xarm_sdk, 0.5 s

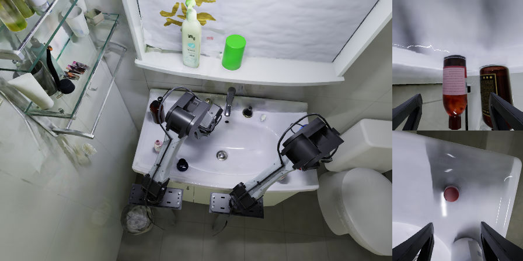R 224 -468 75, -2 -14 -99, -98 -21 5, 54. L 418 85 63, 54 60 -59, -75 67 -1, 78. Camera -174 -3 1031, 48 3 -88, 10 -100 2
right.set_servo_cartesian([223.6, -467.7, 74.8, 177.0, -7.8, -77.7])
right.set_gripper_position(468)
left.set_servo_cartesian([418.5, 84.6, 62.5, -179.2, 53.8, -131.1])
left.set_gripper_position(673)

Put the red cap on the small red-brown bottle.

right.set_servo_cartesian([233.2, -475.4, 77.8, 179.6, -9.9, -79.3])
right.set_gripper_position(458)
left.set_servo_cartesian([418.5, 84.4, 62.3, -179.2, 53.7, -131.1])
left.set_gripper_position(678)
